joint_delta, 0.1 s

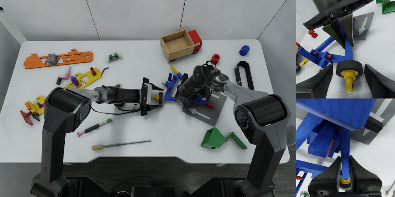R joints 21 120 -73 21 43 98, 358 -110 33, 2 30 -95, -100 5 -1, 14. L joints -23 132 -66 74 -49 -4, 361 -35 32, 15 -86 -48, -92 6 -40, 61. Camera 2 -3 847, 40 2 -92, 1 -100 -2

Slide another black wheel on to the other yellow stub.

R500500500500500500486 L515484517515491499500
